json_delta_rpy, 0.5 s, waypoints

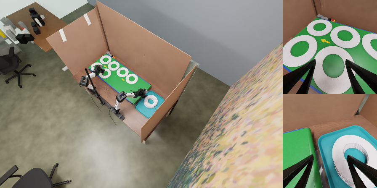R 495 -399 112, 74 -30 -61, -36 -93 1, 80. L 341 395 171, 72 34 -61, 43 -90 0, 72. Camera -278 -984 2001, 34 30 -89, 66 -75 0

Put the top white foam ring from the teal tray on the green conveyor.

{"right": {"position": {"x": -23.4, "y": -76.2, "z": -8.3}, "rotation": {"roll": 1.0, "pitch": -0.2, "yaw": -4.4}}, "left": {"position": {"x": -36.8, "y": -9.4, "z": 19.4}, "rotation": {"roll": 1.1, "pitch": -2.8, "yaw": 0.7}}}
